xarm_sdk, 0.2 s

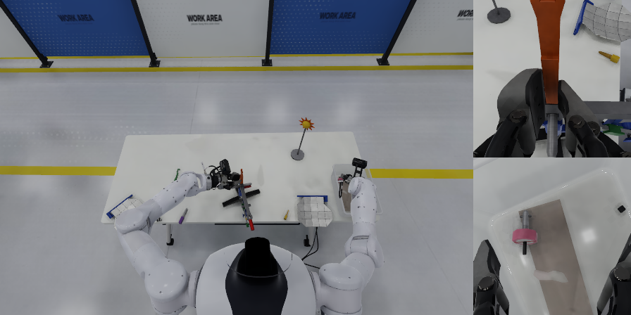R 595 -556 79, 64 -19 -74, -34 -94 -5, 103. L 508 51 226, 25 -93 -28, -97 -26 1, 12. Camera -94 26 1335, 55 3 -84, 2 -100 -3
right.set_servo_cartesian([595.1, -555.8, 79.1, -176.0, -41.8, -22.6])
right.set_gripper_position(735)
left.set_servo_cartesian([507.5, 51.1, 226.0, 178.6, -73.6, -73.6])
left.set_gripper_position(82)

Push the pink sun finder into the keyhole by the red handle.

right.set_servo_cartesian([595.6, -554.6, 72.4, -176.0, -41.8, -22.4])
right.set_gripper_position(743)
left.set_servo_cartesian([507.7, 51.3, 226.1, 178.7, -73.6, -73.6])
left.set_gripper_position(0)
